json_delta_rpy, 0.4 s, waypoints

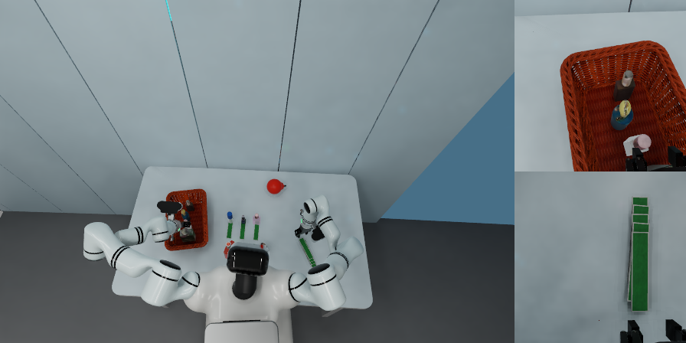R 328 -254 68, 0 0 -100, -42 91 0, 35. L 339 310 141, 44 -2 -90, -3 -100 0, 35. Camera -183 -34 1470, 52 0 -85, 2 -100 1

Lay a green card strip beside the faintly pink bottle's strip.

{"right": {"position": {"x": -2.0, "y": 0.0, "z": -10.0}, "rotation": {"roll": 0.0, "pitch": 0.2, "yaw": -0.1}, "grip": 0.58}, "left": {"rotation": {"roll": 0.1, "pitch": 0.2, "yaw": 0.1}, "grip": 0.55}}
